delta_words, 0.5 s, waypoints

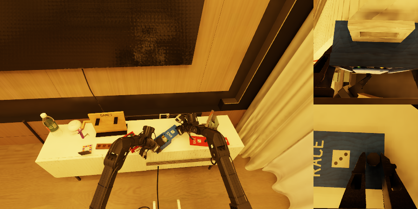R 166 907 660, -47 70 54, 75 -2 67, 16. L 13 938 532, 44 83 35, -64 1 76, 84. Camera 965, 1 71 71, 100 -1 0

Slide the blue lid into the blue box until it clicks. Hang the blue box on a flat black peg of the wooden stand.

R left 45 near 39 tipaway 0 close 16 L right 2 up 2 away 1 tipaway 1 cw 1 close 16
